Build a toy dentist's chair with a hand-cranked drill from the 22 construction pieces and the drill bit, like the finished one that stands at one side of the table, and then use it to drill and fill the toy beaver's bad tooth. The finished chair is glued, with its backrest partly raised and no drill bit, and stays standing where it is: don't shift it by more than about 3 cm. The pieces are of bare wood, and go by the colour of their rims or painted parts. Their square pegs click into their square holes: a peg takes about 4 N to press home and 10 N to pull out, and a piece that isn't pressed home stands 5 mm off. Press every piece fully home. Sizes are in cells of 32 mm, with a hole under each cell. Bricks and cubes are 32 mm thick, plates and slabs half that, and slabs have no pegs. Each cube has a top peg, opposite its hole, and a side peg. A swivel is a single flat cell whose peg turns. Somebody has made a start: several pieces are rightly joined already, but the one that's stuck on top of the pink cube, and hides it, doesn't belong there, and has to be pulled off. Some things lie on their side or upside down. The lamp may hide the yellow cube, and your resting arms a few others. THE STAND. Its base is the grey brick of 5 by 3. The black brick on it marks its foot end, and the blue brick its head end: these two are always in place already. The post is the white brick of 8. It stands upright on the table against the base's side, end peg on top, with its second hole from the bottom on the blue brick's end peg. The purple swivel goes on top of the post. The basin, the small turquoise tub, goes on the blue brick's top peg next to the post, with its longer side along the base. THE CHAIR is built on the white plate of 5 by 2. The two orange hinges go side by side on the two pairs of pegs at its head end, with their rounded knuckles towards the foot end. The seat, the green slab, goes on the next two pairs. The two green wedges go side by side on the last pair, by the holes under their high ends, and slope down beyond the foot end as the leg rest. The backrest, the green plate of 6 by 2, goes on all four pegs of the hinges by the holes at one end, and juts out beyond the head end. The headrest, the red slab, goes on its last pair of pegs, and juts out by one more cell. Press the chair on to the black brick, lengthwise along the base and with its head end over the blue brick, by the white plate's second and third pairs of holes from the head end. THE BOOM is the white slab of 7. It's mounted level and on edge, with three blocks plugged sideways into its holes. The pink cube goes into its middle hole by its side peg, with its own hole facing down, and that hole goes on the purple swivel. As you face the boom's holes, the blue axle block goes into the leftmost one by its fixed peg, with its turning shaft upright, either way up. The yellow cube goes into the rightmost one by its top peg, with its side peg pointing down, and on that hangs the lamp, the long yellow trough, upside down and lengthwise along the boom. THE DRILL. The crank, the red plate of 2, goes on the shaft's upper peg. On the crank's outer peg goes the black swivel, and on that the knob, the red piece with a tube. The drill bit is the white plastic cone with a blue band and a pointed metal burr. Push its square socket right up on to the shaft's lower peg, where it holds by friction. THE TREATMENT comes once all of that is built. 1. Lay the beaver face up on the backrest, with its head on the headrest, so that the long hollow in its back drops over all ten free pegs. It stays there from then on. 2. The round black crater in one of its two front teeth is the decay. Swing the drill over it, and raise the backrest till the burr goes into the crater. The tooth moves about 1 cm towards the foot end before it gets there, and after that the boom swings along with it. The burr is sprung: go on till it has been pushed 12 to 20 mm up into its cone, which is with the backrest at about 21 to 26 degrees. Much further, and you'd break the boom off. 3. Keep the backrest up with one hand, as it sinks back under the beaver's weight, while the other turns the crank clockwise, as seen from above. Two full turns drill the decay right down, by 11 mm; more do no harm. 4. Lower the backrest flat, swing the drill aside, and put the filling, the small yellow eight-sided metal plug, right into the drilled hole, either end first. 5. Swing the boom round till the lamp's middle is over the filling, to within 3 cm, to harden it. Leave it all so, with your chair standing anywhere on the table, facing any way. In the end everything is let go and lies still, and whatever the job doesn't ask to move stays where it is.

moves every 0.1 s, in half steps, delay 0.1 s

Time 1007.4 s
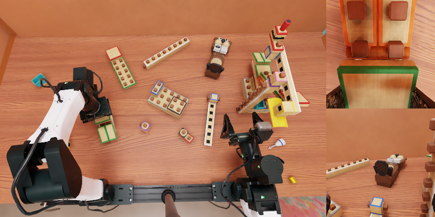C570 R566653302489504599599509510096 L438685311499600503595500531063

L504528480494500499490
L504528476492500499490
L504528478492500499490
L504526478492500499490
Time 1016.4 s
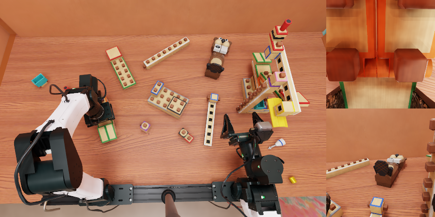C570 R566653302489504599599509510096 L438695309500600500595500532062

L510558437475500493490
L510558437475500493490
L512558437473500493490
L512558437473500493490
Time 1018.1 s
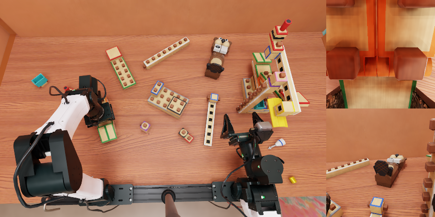C570 R566653302489504599599509510096 L438695309500600502595499532065

L503508493496500497522
hold
L498496502
L498496502
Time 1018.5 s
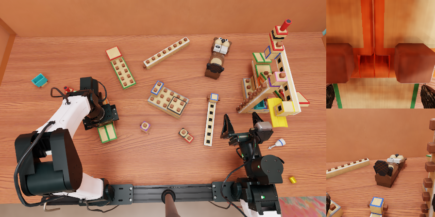C570 R566653302489504599599509510096 L439697308501600501595498532089

L498496502
L498496502
L498496502
L498496502
L498496502
L498496502
L497496504
L497496504
L497496506
L497496506
L497492506
L497488506
L497470507
L496452511
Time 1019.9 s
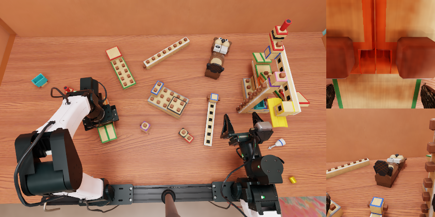C570 R566653302489504599599509510096 L439697307502600498595499532089

L489430524510502500500
L485414536517506497500
L469416557525514495500
L456426573530524491500
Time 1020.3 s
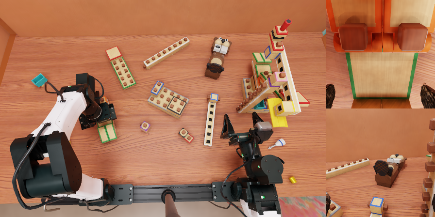C570 R566653302489504599599509510096 L438690307503600497595498532089

L464446560526524493500
L461460556524530492500
L457472555522534490500
L453474554522532492500
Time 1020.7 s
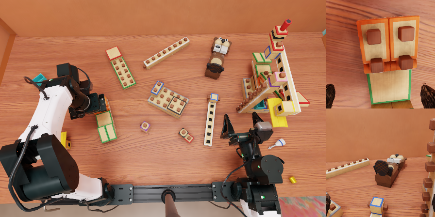C570 R566653302489504599599509510096 L431682316507599508597491522089

L449474556525536495500
L444474559529538497500
L447476555529534497500
L441484552531536500462
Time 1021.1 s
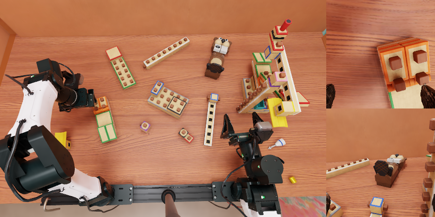C570 R566653302489504599599509510096 L421680323512598516599486508089

L435490553532536502462
L438494547530534504482
L435496543529534506500
L433496542531536508500
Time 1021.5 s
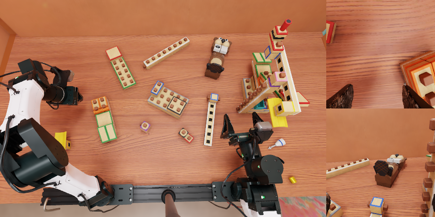C570 R566653302489504599599509510096 L410681328515595527599486494052

L437492541531532508500
L443492534529530509500
L451490532527528509500
L456490528525524509500
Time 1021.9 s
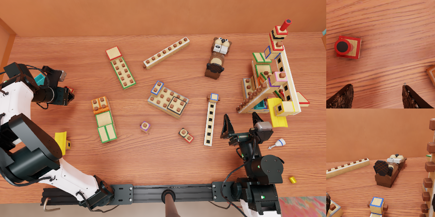C570 R566653302489504599599509510096 L400683332516592536598491480052

L467488524519518508500
L473490523517516507500
L475490524517514507500
L475492524515512505500
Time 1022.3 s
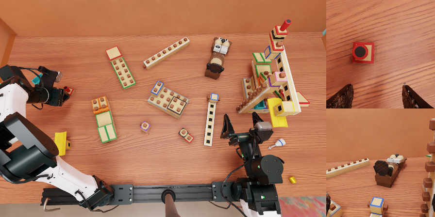C570 R566653302489504599599509510096 L395684334516590540596495472051

L478494520513510505500
L483494523511508504500
L488496522511506504500
L490498522510506502500
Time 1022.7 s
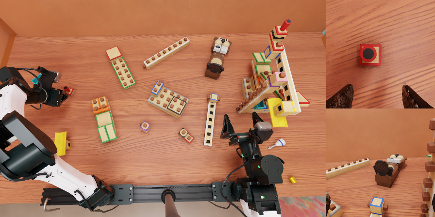C570 R566653302489504599599509510096 L393685335516589542595498469051

L494498519508504501500
L497498518508504501500
L495492517508504501500
L497492514506504501500
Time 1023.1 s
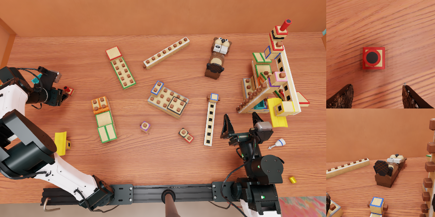C570 R566653302489504599599509510096 L392687336515589543595499469051

L497492514506504501500
L497490514506504501500
L499490514506504501500
L497490514506504501500
L497490514506502501500
L497490514506504501500
L497490514506504501500
L497490514506504501500
L497490514506502501500
L497490514506502501500
L498490512506502501500
L498490512506502501500
L498490512506502501500
L498490512506502501500
L500490512506502501500
L500490510
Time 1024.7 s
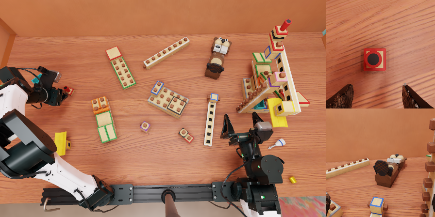C570 R566653302489504599599509510096 L392687337516588544595499468051

L499492508
L499492506
L499494506
L499494506
L499494506
L499494506
L499494506
L503512515502502498500
L508530524
L509532518
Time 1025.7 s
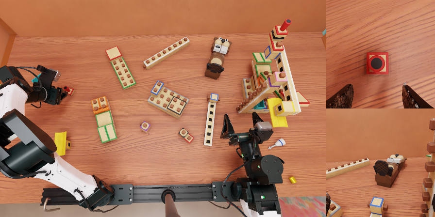C570 R566653302489504599599509510096 L391687338515587546595500468051

L515534517
L517530517
L517528515
L519530510495500495500
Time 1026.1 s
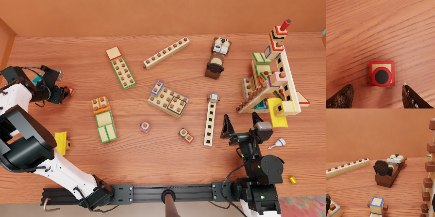C570 R566653302489504599599509510096 L391691341515587547594501467051

L515528509495498495500
L512524510
L510520514
L508514512
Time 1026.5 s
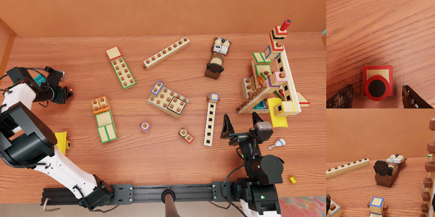C570 R566653302489504599599509510096 L392695342517587545594499467051

L506512513
L506512513500498500500
L504510513
L507508507
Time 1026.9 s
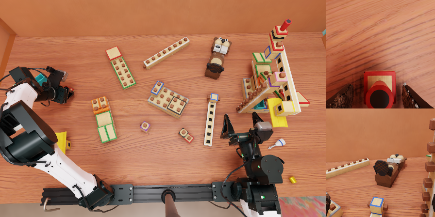C570 R566653302489504599599509510096 L392697344517587546594500467051

L507506505
L507504505
L507504505
L507504505
L507504505
L507504505
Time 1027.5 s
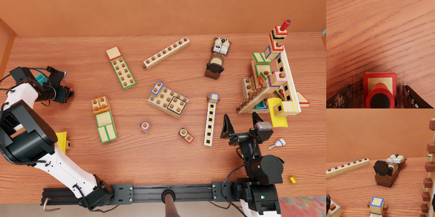C570 R566653302489504599599509510096 L392698344517587546594499467051

L506504503
hold
hold
hold
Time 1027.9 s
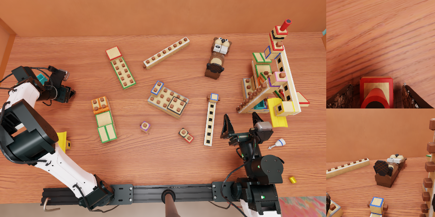C570 R566653302489504599599509510096 L394698345517587546594499467051

hold
hold
hold
hold
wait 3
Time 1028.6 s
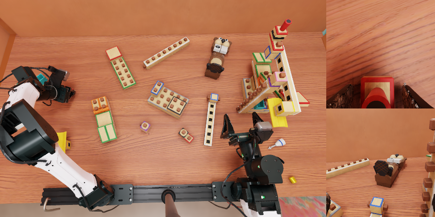C570 R566653302489504599599509510096 L393698345517587546595499467051

hold
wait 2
L500500500500500500460
L500500500500500500460
L500500500500500500470
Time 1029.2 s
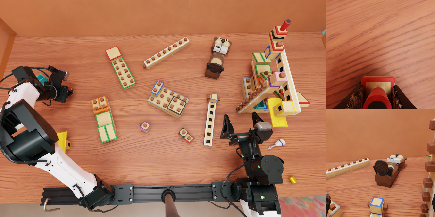C570 R566653302489504599599509510096 L393698345516587546595499468030

L500500500500500500470
L500500500500500500470
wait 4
L499482504504500501490
L498464510506500501490
L510448510506502501490
L522434512506502501490
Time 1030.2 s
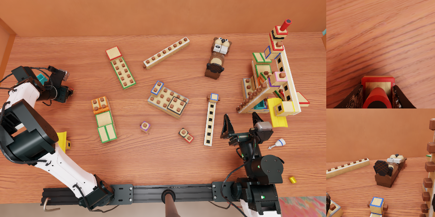C570 R566653302489504599599509510096 L393698345517588545595499468030

L548426517507504503490
L565418520509506506490
L565426514507504505490
L572444497502504502490
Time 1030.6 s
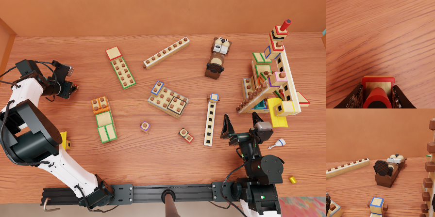C570 R566653302489504599599509510096 L401691348518587546593500464030

L576462486496502499490
L581468481494502499490
L585464481498504500490
L584460477498502502490
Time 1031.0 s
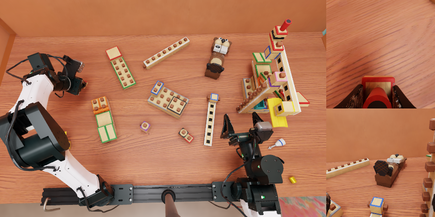C570 R566653302489504599599509510096 L414686349519587545592500461030

L580462476498502502490
L580462474500502502490
L580466466498502502490
L578468464
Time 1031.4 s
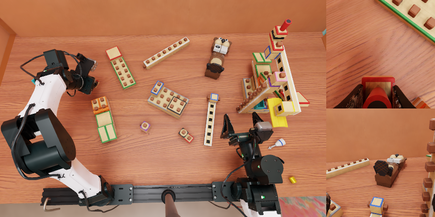C570 R566653302489504599599509510096 L428682347521588543590500457030

L576468463500502502490
L575472459500502502490
L573474457500502502490
L572474454500502500490
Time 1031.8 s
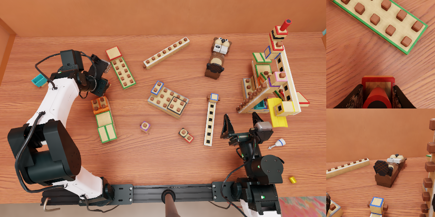C570 R566653302489504599599509510096 L442679343522588541588500453030

L570474450500502500490
L566476449
L567480447500502502490
L567484445
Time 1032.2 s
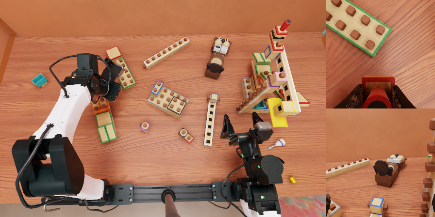C570 R566653302489504599599509510096 L455676337523589540586500450030

L563486445500502502490
L565490449500502502490
L567492456502502500490
L567496458
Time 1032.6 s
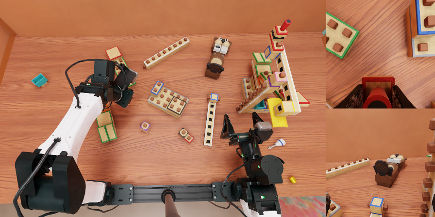C570 R566653302489504599599509510096 L468674330525589539584500446030

L565498455500500500490
L565498457502500500490
L563498459502502500490
L561500455502502500490
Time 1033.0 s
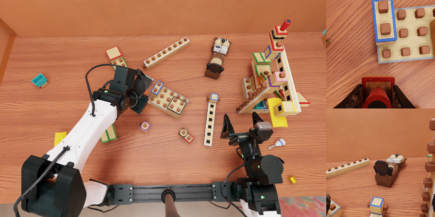C570 R566653302489504599599509510096 L482674325527588538581500442030

L560500452502500500490
L560500452502500500490
L556498450504500499490
L555498447504500499490
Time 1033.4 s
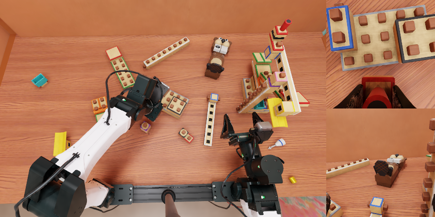C570 R566653302489504599599509510096 L495675318530588537578500437030

L546498448502498498490
L540502449502498498490
L530506451502498500490
L523506453
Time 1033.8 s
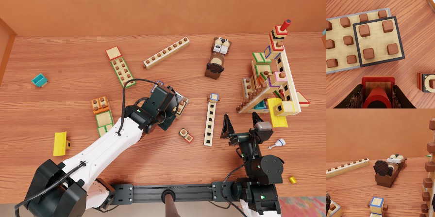C570 R566653302489504599599509510096 L506675310533587536575499434030

L514506460500498500490
L506506469
L501506472
L500504476
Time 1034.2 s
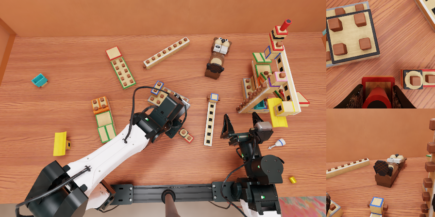C570 R566653302489504599599509510096 L511677304534588535574498433030

L495506481502498502490
L492508488
L490512490
L490514490
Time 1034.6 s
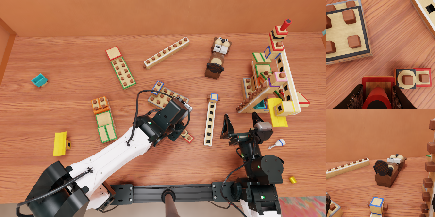C570 R566653302489504599599509510096 L513678302534587535574498433030

L488516490
L485518491
L485518491
L483516491
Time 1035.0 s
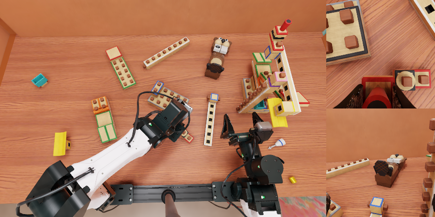C570 R566653302489504599599509510096 L514679301534587535574498433030

L485512491
L485512491
L485510493
L485510493
L485510493
L485510493
L487510493
L489506494
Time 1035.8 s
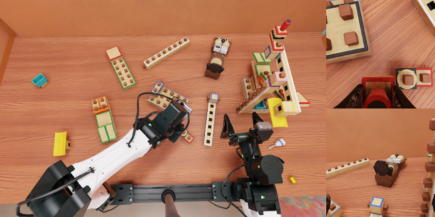C570 R566653302489504599599509510096 L513680301534587535575498433030

L493502497
L494500497
L496498497
L496498497
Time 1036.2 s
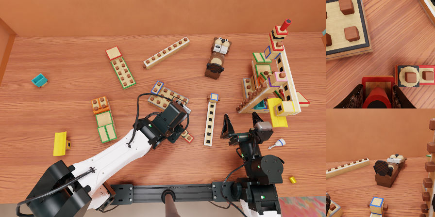C570 R566653302489504599599509510096 L512681301532588535575499434030

L496498497
L496498497
L496498497
L496498497
L498496498
L500494500
L500494500
L500494502
L500494500
L500494500
L500494500
L510494502
L522494502
L527496499
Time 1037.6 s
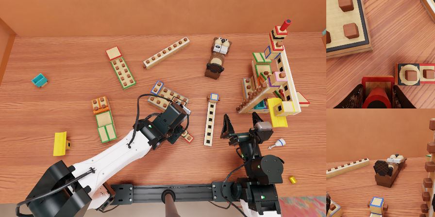C570 R566653302489504599599509510096 L512682300532588535575499433030

L528496501
L528498503
L528498503
L529494506
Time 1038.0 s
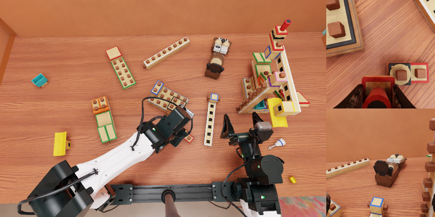C570 R566653302489504599599509510096 L515683297532588534574499433030

L531492506
L533492506
L535490507
L533490506502496498490
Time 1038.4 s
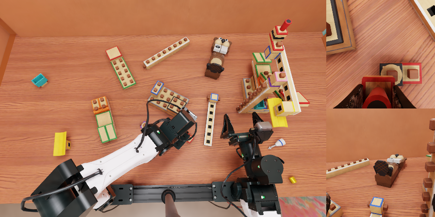C570 R566653302489504599599509510096 L517683295531589534574500433030

L531490508
L531490508
L529492506
L525492507
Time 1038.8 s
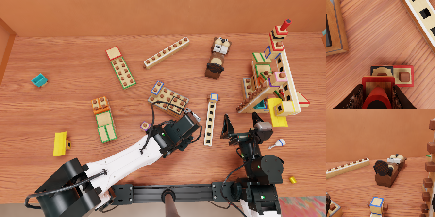C570 R566653302489504599599509510096 L520684294531589535575500433030

L519496510
L514502513
L514504513
L508510510
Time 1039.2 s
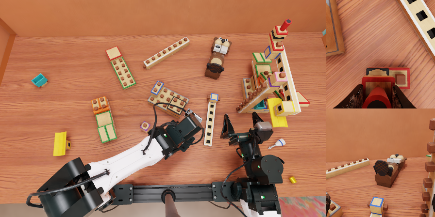C570 R566653302489504599599509510096 L522684294532588535575500434030

L505516505
L503516505
L498518502
L496518499
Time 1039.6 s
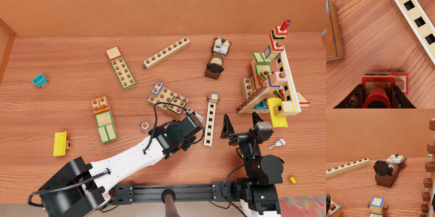C570 R566653302489504599599509510096 L523683295533587537575499434030

L496518499
L498518500
L498518500
L498516500
L496516499
L498516500
L498516500
L498516500
L496516499
L498516500
L498514500
L498512500
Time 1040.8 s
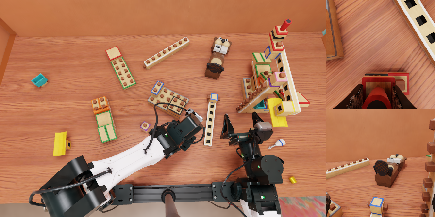C570 R566653302489504599599509510096 L523684295533587536575499434030

L498510500
L498510500
L498510500
L498510500
L498510500
L498508500
L500506500
L500502500
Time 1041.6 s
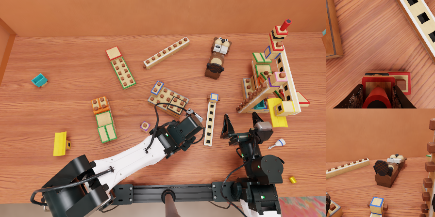C570 R566653302489504599599509510096 L523685295532588536575500434030

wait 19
L500504502
L500508500502500502490
L500506500
L500504500
hold
